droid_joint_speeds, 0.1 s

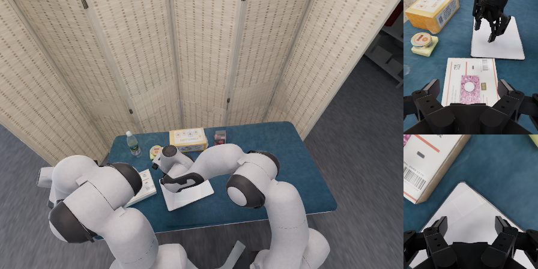R joints 28 37 19 -106 -18 150 -47, 464 248 71, 9 15 -99, 87 -50 1, 71. L joints 10 14 40 -126 -50 103 99, 411 499 187, 29 -65 -71, -91 -41 0, 85. Camera -63 80 1121, 63 -3 -78, -5 -100 0

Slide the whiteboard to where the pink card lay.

[-0.09, -0.03, 0.25, -0.11, -0.10, -0.03, -0.51, 0.16, 0.00, 0.00, 0.00, 0.00, 0.00, 0.00, 0.00, 0.00]
